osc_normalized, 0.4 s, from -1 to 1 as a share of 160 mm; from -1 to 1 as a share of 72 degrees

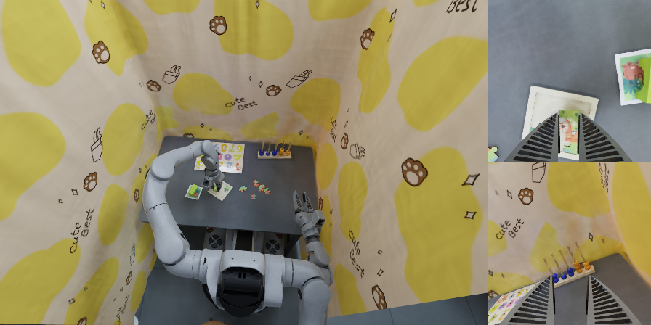R 426 -262 212, 97 16 -17, 7 -91 -41, 47. L 511 190 39, 1 -1 -100, 32 95 0, 26. Camera -159 3 1384, 54 2 -84, 8 -100 2

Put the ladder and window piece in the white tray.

[0.000, 0.000, 0.000, 0.000, 0.000, 0.000, 0.21, 0.005, 0.101, -0.058, 0.002, -0.002, -0.131, 0.64]
